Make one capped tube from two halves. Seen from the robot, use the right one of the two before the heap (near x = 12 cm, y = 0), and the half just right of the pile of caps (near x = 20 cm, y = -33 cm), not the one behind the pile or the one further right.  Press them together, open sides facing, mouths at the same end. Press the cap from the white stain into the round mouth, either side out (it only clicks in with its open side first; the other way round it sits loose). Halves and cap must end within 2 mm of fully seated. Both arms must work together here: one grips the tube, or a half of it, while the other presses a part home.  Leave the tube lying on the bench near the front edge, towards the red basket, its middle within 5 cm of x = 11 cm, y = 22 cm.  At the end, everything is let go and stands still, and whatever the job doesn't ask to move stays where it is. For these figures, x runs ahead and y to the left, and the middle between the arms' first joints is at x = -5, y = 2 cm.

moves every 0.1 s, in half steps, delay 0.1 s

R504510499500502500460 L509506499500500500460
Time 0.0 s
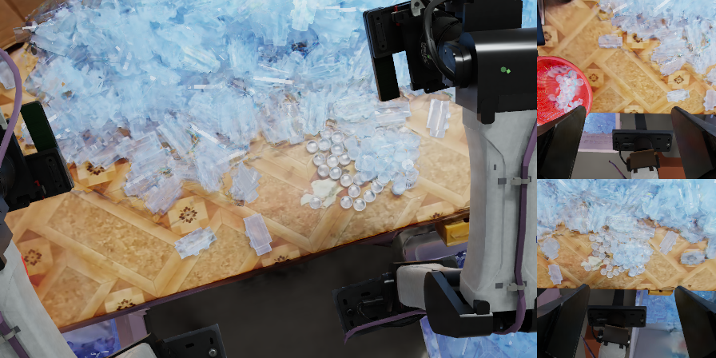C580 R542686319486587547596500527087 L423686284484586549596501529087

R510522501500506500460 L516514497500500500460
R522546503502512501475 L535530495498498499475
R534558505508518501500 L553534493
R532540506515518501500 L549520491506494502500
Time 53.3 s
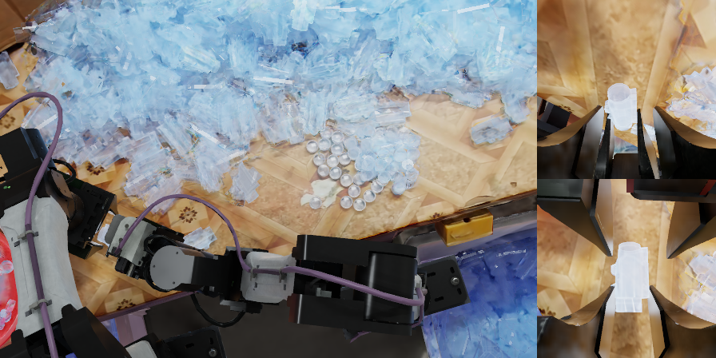C580 R440751270413538533536501593032 L431748275494600503542500591051

R546472494494498479490 L468396513513538517500
R558490498489500469490 L469400511515538518500
R551506498489500469490 L478424503510530514500
R558514503485500463490 L477424505512530515500
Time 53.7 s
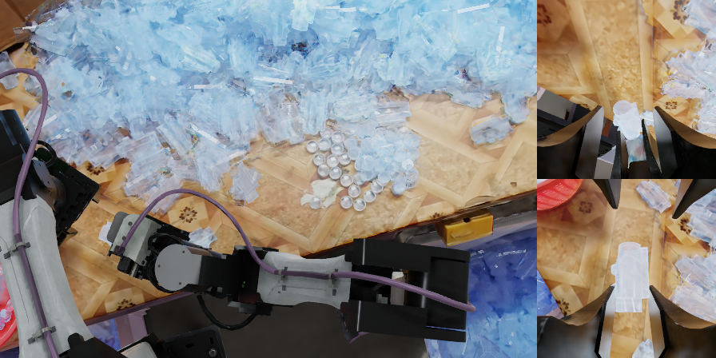C580 R444743270415541533536500593032 L427735279488599511556498583051

R567514508479500457490 L474418508513532517500
R559512505479500461490 L476424509514526515500
R567508502478500459490 L472416514518528517500
R578514499474498451490 L473412512518532517500
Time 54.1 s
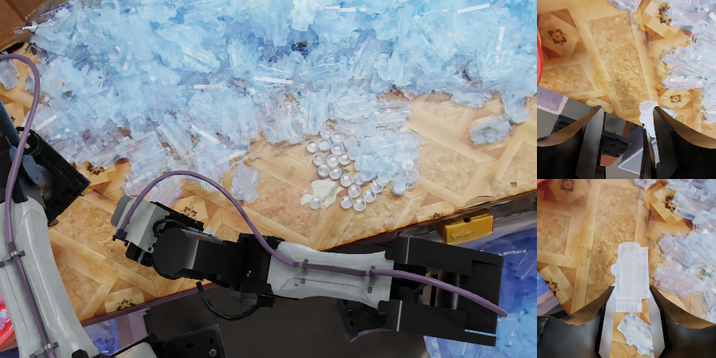C580 R451742273423555533539499592032 L424725281484597518569498572051

R571516496477498456490 L475424511516526514500
R580512500476500454490 L479426512516526514500
R592512497473498449490 L482430511514526513500
R603508501469500443490 L485436512515524511500
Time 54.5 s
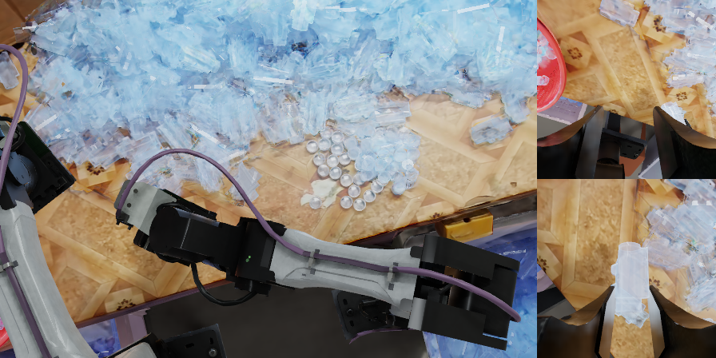C580 R458742276433568529540500592032 L420717283480595524578500563051

R609502501467500440490 L485446512514518509500
R618504495468498439490 L492466506511512504500
R621508490465496433490 L496476505510506501500
R627514488464496431490 L500482506511504499500
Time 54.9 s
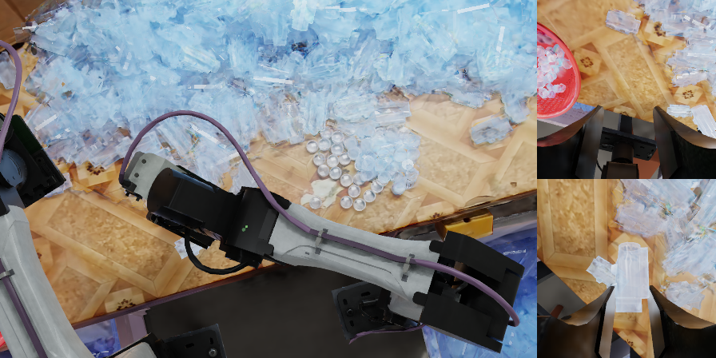C580 R469738281450583524545501590032 L418711283478593528583503556051

R628516488462496430490 L501482509511502499500
R632516485460496430490 L501482511511502499500
R632510483459496429490 L501482511511500499500
R630504483459496429490 L501482511511500499500
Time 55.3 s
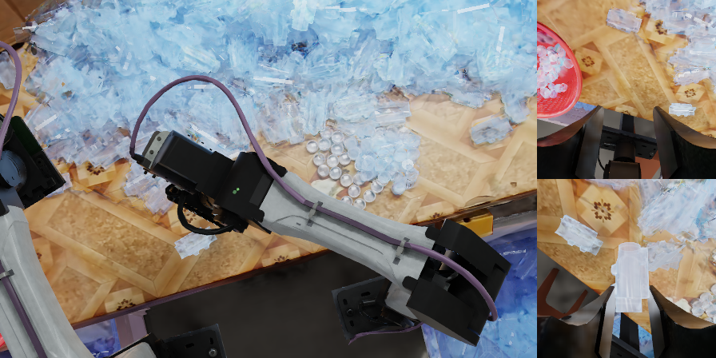C580 R483738286475596515547499588032 L418711283478594527583503555051

R631498481458498431490 L501482511513500500500
R634494478458498431490 L500482513513500500500
R634488480458498431490 L500482513513500500500
R632484479458498431490 L500482513513500500500
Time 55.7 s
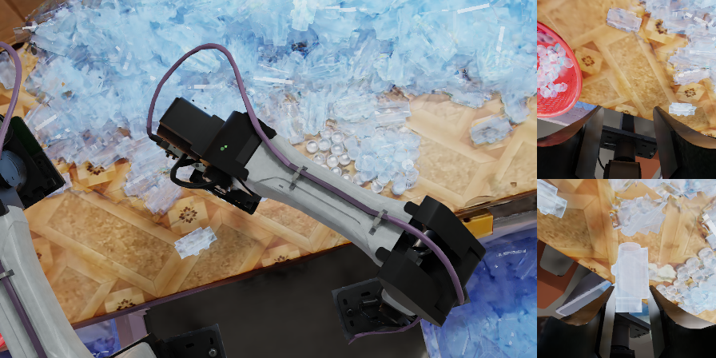C580 R493738289496600504548498588032 L418711283478594527583503555051

R630480483459500429490 L501482511513500500500
R608478475465498442490 L500482513513500500500
R599482474467498447490 L501482511511500499500
R594484473469498449490 L499482508511500499500
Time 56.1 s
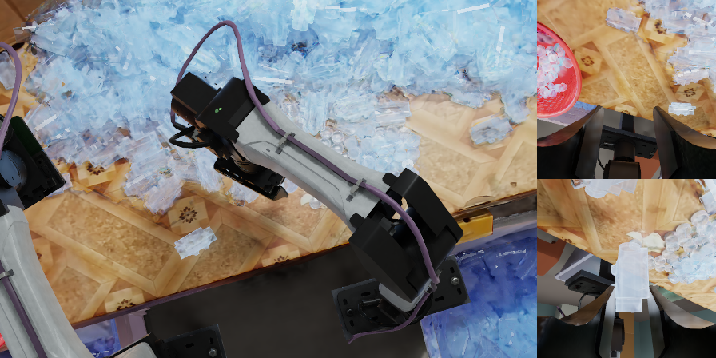C580 R504738291517598494549497587032 L418711283479594527583503555051

R580484474472498457490 L499484508511500499500
R568494474475498462490 L499484508511500499500
R558500471477498469490 L500486506509500499500
R555504468476498471490 L500486506508500501500
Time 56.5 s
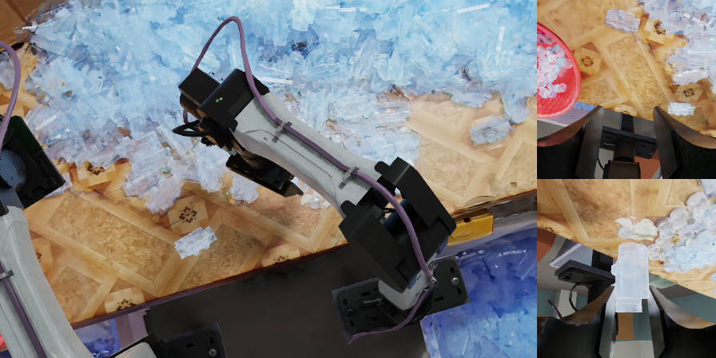C580 R510740292525596491549496587032 L418711283479594528583502555051

R553510467476500471490 L500486506508500501500
R548512470477500473490 L499484508510500501500
R541512472479500476490 L499486508508500501500
R539514473480500478490 L500486506508500501500
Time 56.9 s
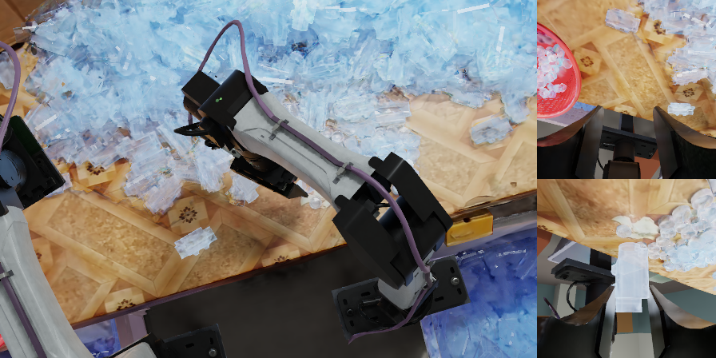C580 R511742292529595488549496587032 L418711283479594528583502555051

R539508473482500479490 L500486506508500501500
R539508473482500479490 L500486506508500501500
R539506473482500479490 L499484508510500501500
R539504473482500479490 L499484508510500501500
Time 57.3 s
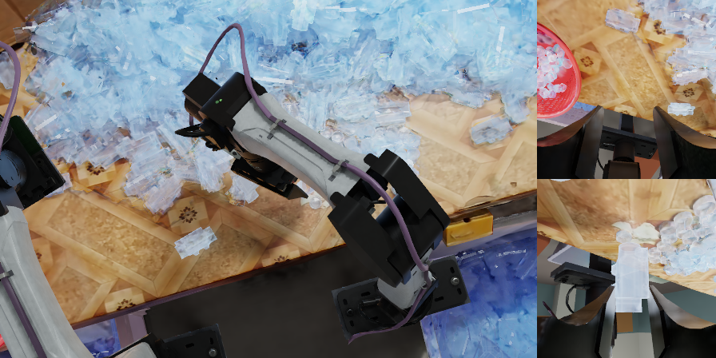C580 R511744292529595488549496587032 L418711283479594528583502555051

R539500471482500479490 L500486506508500501500
R539496471482500479490 L500486506508500501500
R539496471480500478490 L500486506508500501500
R539494471480500478490 L500486506508500501500
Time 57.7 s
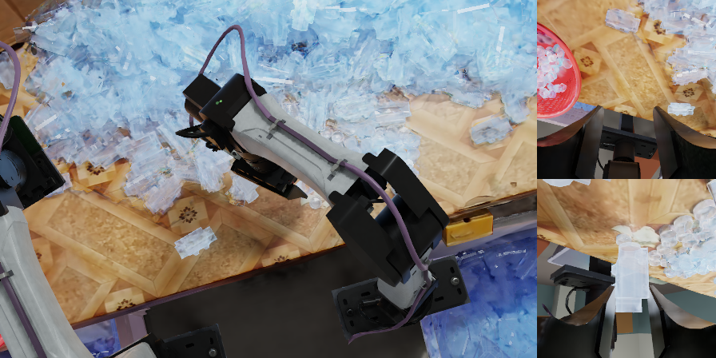C580 R511745292529595488549496587032 L418711283479594528583502555051

R539494471480500478490 L500486506508500501500
R539494471482500479490 L500486506508500501500
R539494471482500479490 L501486504508500501500
R539494471482500479490 L499490504506500500500
R541494472480500478490 L499492504
R541494472480500478490 L499494504
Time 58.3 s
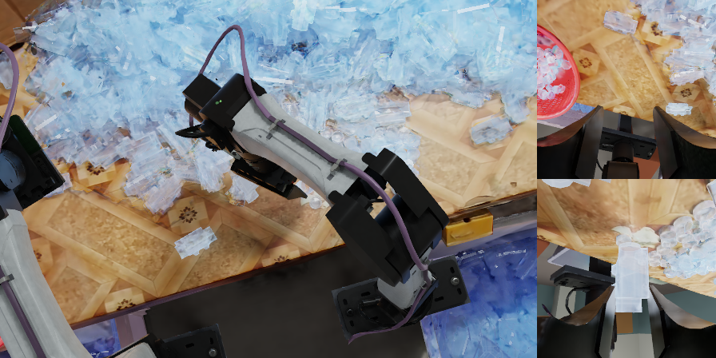C580 R511745292529595488549496587032 L418709283479593530583501555051

R539492473482500479490 L499496504
R537490472484498480490 L499496502
R535488472484498480490
R535488472483498482490
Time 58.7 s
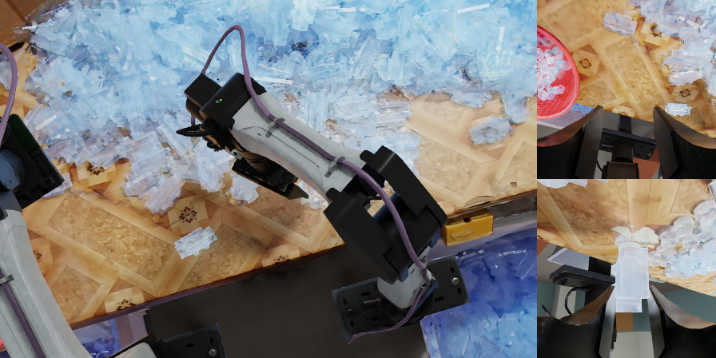C580 R512746292530595487549496587032 L418709284479593530583500555051

R535488472483498482490
R535488472483500482490
R535488472483500482490
R535488472483500482490
R535488472483500482490
R535488472483500482490
R535488472483500482490
R532488473483500482490
R530486474484500484490
R524486479487500487490
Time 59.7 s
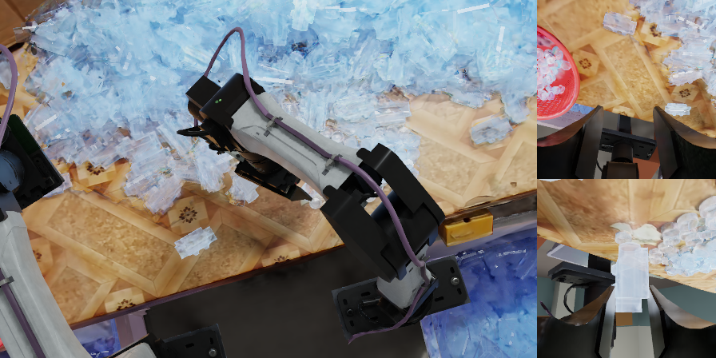C580 R514746291533593484549497587032 L418709284479593531583500555051

R521484482491500489490
R521486482491500490490
R518486483491500490490
R518486483491500490490
R518486483492500491490
R518486483492500491490
R518486483492500491490
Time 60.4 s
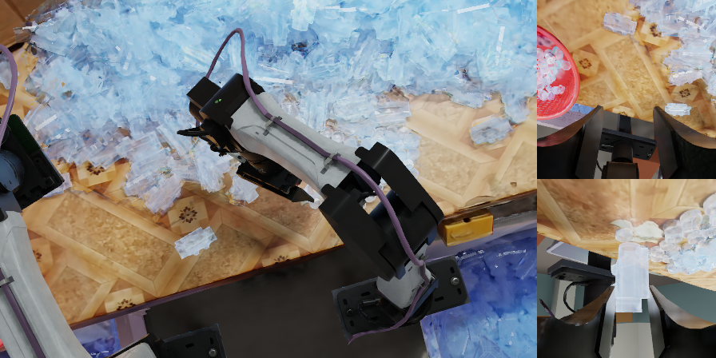C580 R514746290534593484548498587032 L418709284479593531583500555051

R516486484492500491490
R516486484492500491490
R513488486492500491490
R513490487494500494490
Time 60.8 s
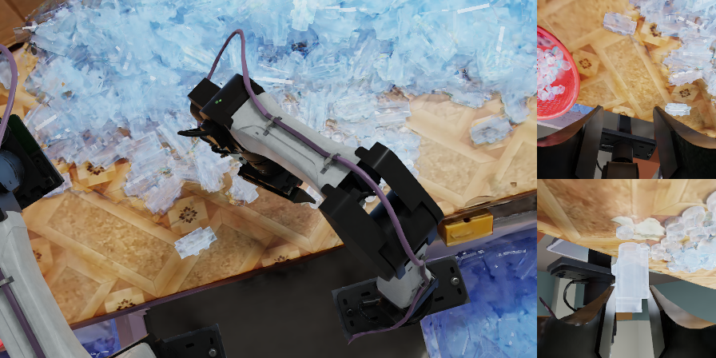C580 R515746290535592483548498587032 L418709284479593531583500555051

R510490489494500494490
R510492489494500494490
R510492489494500494490
R510492489494500494490
R510492489494500494490
R510492489494500494490
R508494488496500494490
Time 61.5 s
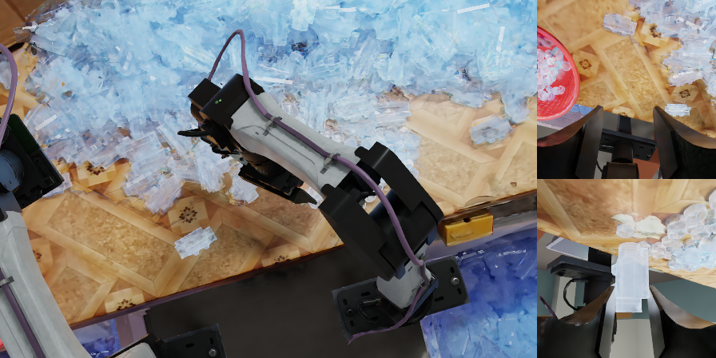C580 R515746289536592482548498587032 L418709284479593531583500555051

R505496491
R502498494
R499500496
R499500496
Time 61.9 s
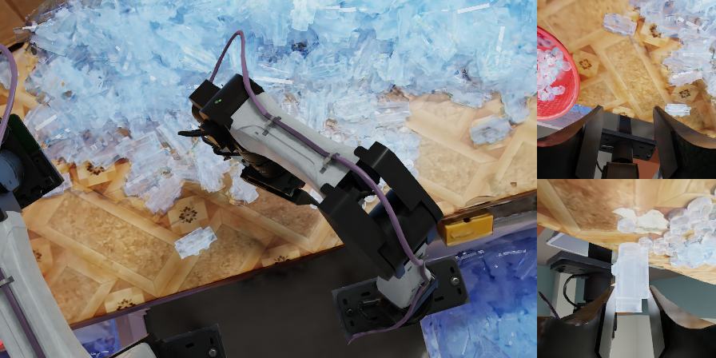C580 R516745288537591481548499587032 L418709284479593531583500555051

R499500496
R499500496
R499500496
R501502496
hold
hold
R496502499
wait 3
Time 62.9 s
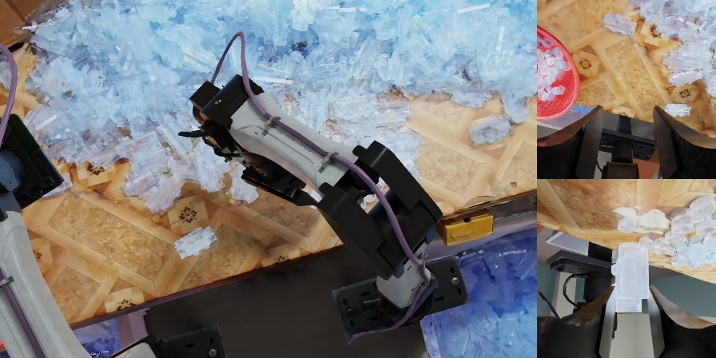C580 R516746288538590480548499587032 L418709284479593531583500555051

hold
hold
hold
hold
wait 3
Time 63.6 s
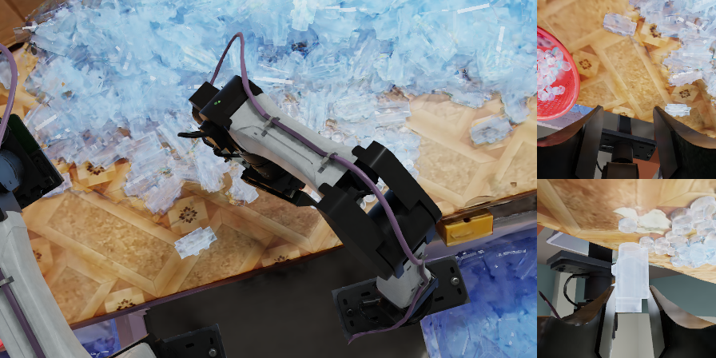C580 R516746288538590480549499587032 L418709284479593531583500555051

hold
R498502499
hold
R498504499
R498508499
R499510497
R499512497
R498512499
R496512501
R495510503
R494510504
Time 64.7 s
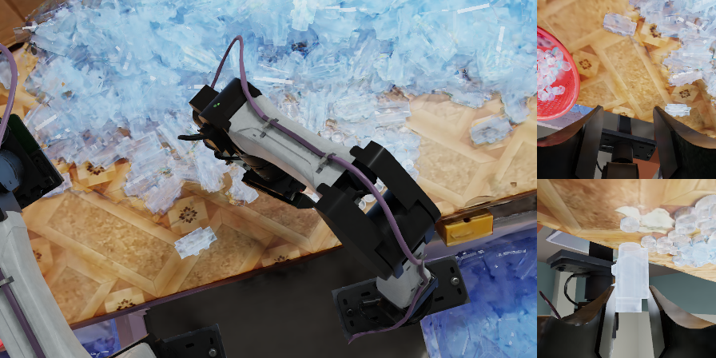C580 R517746287539590480548499587032 L418709284479593531583500555051

R494510504
R494510504
R494510504
R494510504
R494510504
R494508504
R494506504
R495504503
R497502501
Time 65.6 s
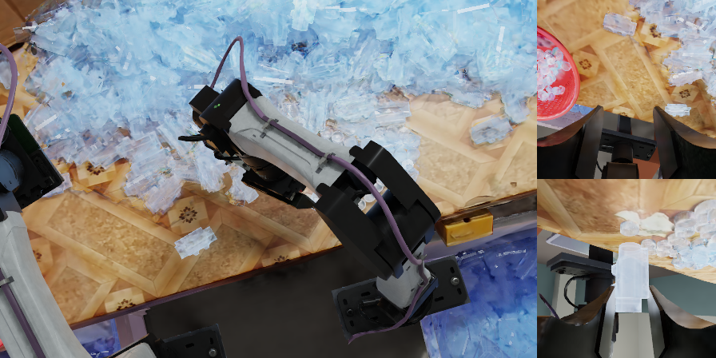C580 R516747287538590480549499587032 L418709284479593531583500555051

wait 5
R497502501
R497504501
R497506501
R497510501
R498512499
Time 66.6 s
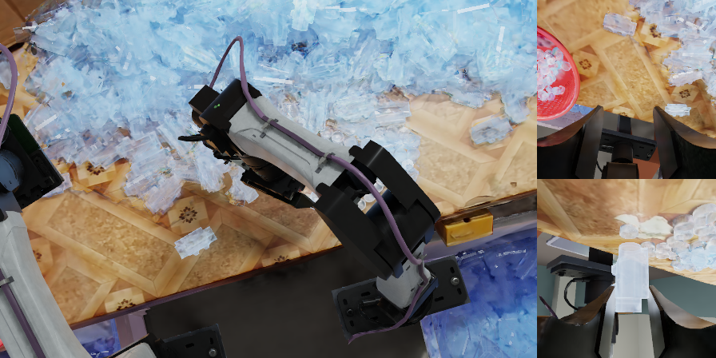C580 R516748288538591481549498587032 L418709284479593531583500555051

R498512499
R497512501
R496512501
R498514499
